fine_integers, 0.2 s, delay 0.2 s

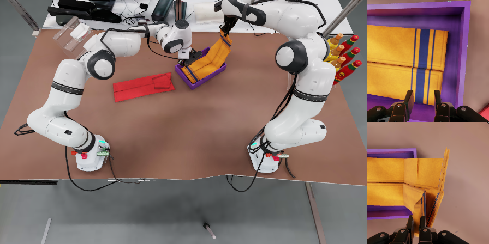R 681 -298 264, 3 -4 -100, 59 -80 6, 11. L 564 -57 108, 10 -13 -99, -60 78 -16, 28. Camera -245 -20 1088, 36 -1 -93, 1 -100 1
68097,-29815,26357,29338,9656,260,1124,56387,-5679,10766,-9974,29162,-2326,2778

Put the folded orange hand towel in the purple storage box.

68140,-29725,26274,29374,9675,243,25,53887,1491,10888,-14816,27443,-2180,3158
